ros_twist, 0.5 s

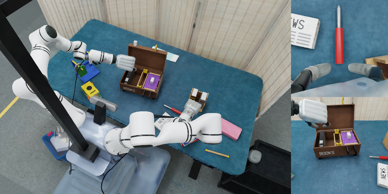R 390 -310 52, 4 33 -94, 99 -12 0, 30, tips -2 94 123, -15 120 150, -15 87 76, -34 79 72, -51 80 66. L 478 89 157, 40 3 -91, 11 -99 2, 21, tips 1 94 121, 21 116 148, 21 87 84, 37 78 73, 54 80 67. Camera -237 -341 1155, 48 22 -85, 42 -91 1

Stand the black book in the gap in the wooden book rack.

right_twist: {linear: {x: 0.000, y: 0.000, z: 0.000}, angular: {x: 0.00, y: 0.00, z: 0.00}}
right_gripper: {position: 0.035}
right_thumb: {thumb_x: 0.000, thumb_y: 0.000, thumb_z: 0.000}
right_index: {index_x: 0.000, index_y: 0.000, index_z: 0.000}
right_middle: {middle_x: 0.000, middle_y: 0.000, middle_z: 0.000}
right_ring: {ring_x: 0.000, ring_y: 0.000, ring_z: 0.000}
right_little: {little_x: 0.000, little_y: 0.000, little_z: 0.000}
left_twist: {linear: {x: -0.023, y: -0.004, z: -0.037}, angular: {x: -0.02, y: 0.28, z: 0.04}}
left_gripper: {position: 0.035}
left_thumb: {thumb_x: 0.001, thumb_y: -0.002, thumb_z: 0.004}
left_index: {index_x: 0.000, index_y: 0.006, index_z: 0.002}
left_middle: {middle_x: 0.000, middle_y: 0.000, middle_z: 0.000}
left_ring: {ring_x: 0.000, ring_y: 0.000, ring_z: 0.000}
left_little: {little_x: 0.000, little_y: 0.000, little_z: 0.000}
